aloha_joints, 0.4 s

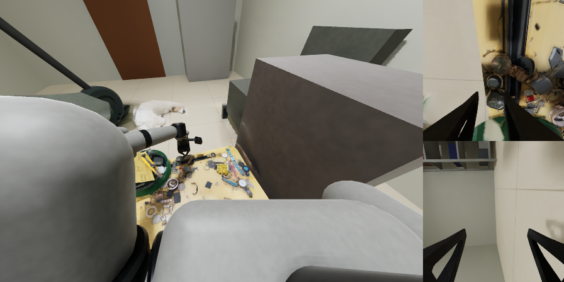R joints 34 37 17 -42 -88 -31 -86, -250 -452 -122, -99 -1 -11, 11 -1 -99, 89. L joints -46 36 -62 -80 -9 43 -57, 530 218 50, 1 1 -100, -97 -22 -2, 36. Torso joints 188. Base. Camera 64 59 629, 70 -1 -71, 0 -100 1
[-0.803, 0.634, -1.078, -1.390, -0.155, 0.743, -1.001, 0.40, 0.602, 0.647, 0.300, -0.735, -1.531, -0.537, -1.503, 0.99, 0.188, 0.000, 0.000, 0.000]

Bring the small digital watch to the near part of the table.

[-0.787, 0.617, -1.071, -1.362, -0.168, 0.730, -1.001, 0.40, 0.602, 0.647, 0.300, -0.735, -1.531, -0.537, -1.503, 0.99, 0.188, 0.000, 0.000, 0.000]
